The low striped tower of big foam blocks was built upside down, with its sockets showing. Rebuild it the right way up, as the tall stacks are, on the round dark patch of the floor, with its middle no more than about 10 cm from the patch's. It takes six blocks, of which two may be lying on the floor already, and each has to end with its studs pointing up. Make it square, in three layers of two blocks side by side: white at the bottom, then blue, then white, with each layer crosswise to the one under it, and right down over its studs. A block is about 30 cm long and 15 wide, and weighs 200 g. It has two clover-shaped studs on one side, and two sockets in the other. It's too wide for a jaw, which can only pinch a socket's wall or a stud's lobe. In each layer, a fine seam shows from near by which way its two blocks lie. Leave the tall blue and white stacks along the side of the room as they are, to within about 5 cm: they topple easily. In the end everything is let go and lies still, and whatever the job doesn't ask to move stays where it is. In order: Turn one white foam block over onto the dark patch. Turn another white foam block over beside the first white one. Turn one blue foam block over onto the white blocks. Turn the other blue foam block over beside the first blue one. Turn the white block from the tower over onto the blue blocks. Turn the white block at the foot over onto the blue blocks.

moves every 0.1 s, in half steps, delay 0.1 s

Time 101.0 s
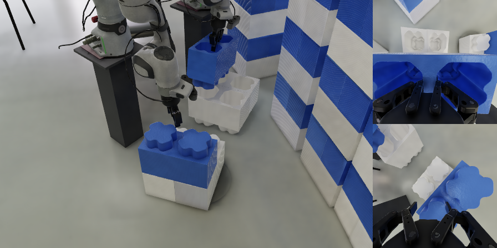C542 R477741529506598517534514407082e441573534 L525730649485598486455480413027e496560652

R513436553542508485500 L478418423450498542490
R519444563542508485500 L482430417449498540490
R526454565543508485500 L484444412448498538490
R531462567545508482500 L486454411450498535490
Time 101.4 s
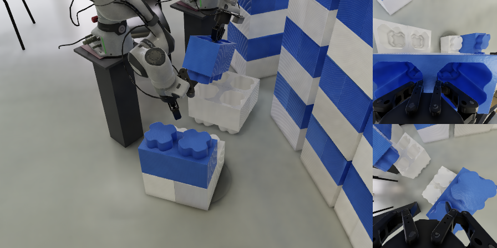C542 R479732534514592535529530409082e419571530 L523721638465586463464452420027e509553655

R536468563544508480500 L488466410451496535490e575528466
R539472553546510480500 L490478411453498534490e572550449
R538474547545510478500 L494492410452498532490
R541474542545512478500 L493502412452498532490
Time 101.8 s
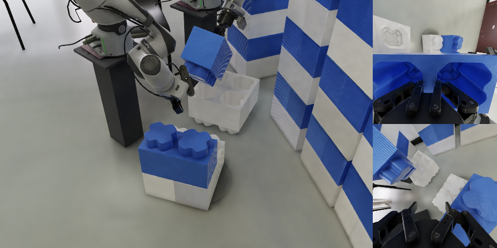C542 R483727543524580554525549417082e406577527 L521714622451564441481425436027e520557650

R541474537545512478500 L493512417453498534490
R540474536547512477500 L490518420455500533490
R540474529546512475500 L490520426455500533490
R538474526544512476500 L490520431455500533490
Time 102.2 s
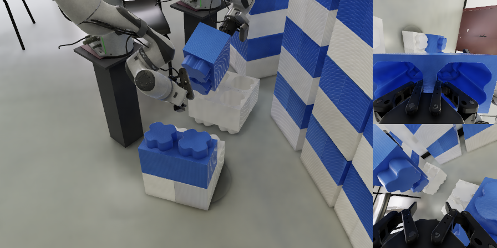C542 R487725548532567566524562425082e398584525 L520713612444542429495412452027e529569642

R533478517533508480500 L491518452465500525490e569606464
R529478514530508479500 L494516457466500522490e571606474
R526474511531508481500 L494508459466500522490
R523472510529508482500 L494502459466498522490
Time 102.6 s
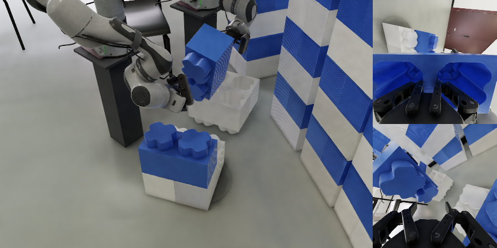C542 R490723550541552575524573436082e393595524 L519716604440520423509406468027e539586635

R522474506529508480500 L495502465466498522490
R521474504527508481500 L494502470465498520490
R519474505527508481500 L494502474467498520490
R517476504523506482500 L496502478470498516490
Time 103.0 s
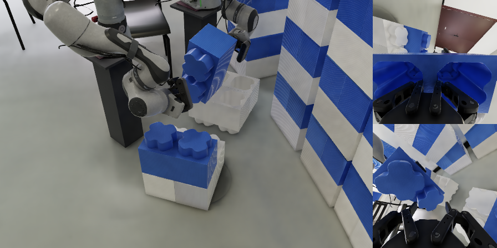C542 R492722551547540579524580445082e390601524 L518716600440503420520404481027e545598634

R516474502529508480500 L496500480463498521490
R517470500535510480500 L496496478457496528490
R513476499529508482500 L498498484464496523490
R510482498519506484500 L501502491474496515490
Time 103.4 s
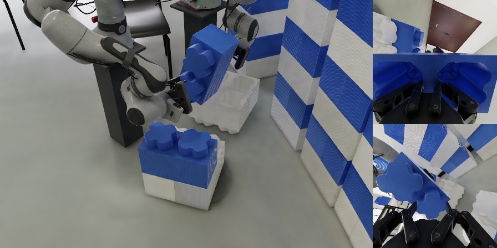C542 R493720551551529581526585453082e388607524 L518716597441488420530405493027e549608634

R506486500512504487500 L502500495483496507490e527542513
R505484502506502489500 L500492496486498503490e521520509
R501484504504500490500 L501484493487498501490
R500482504503500490500 L501484493489498500490
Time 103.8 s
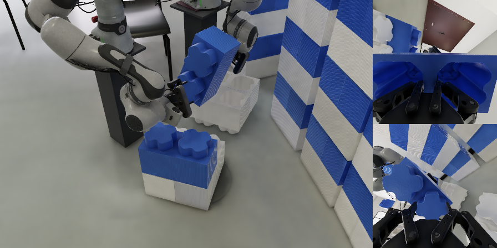C542 R494720551554523581527586457082e386611524 L518718597442480421534406498027e552615635

R499486503501500493500 L500488496491498499490
R498492501 L500494500
R496496501
R496498500
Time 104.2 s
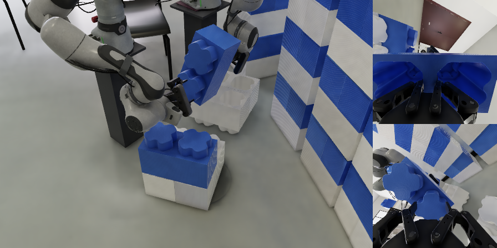C542 R495718551555520581530586458082e386611524 L518716596442477421534406502027e553615636

R496500500
R496500500
R496500501
hold
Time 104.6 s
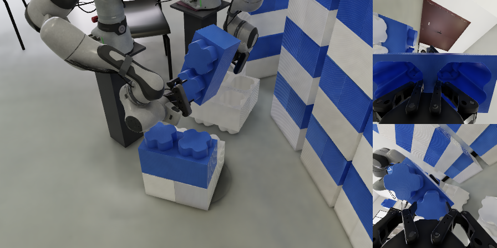C542 R494718551555520581530586458082e386611524 L518716596443477421534406503027e553616636

hold
hold
hold
hold
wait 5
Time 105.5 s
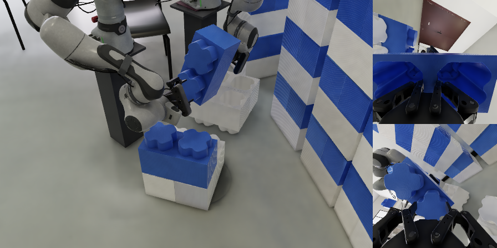C542 R494718551555520581530586458082e386611524 L518716596443477421534406503027e553616636

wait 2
R512502514
R523500532498498501500
R537508550
R546514557
R539514543
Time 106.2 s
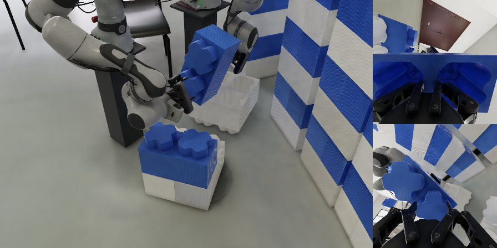C542 R496717556554520582531586459082e387611524 L518716596443477421534406503027e553616636

R537516539
R537518533
R536518531
R534516525499506496500
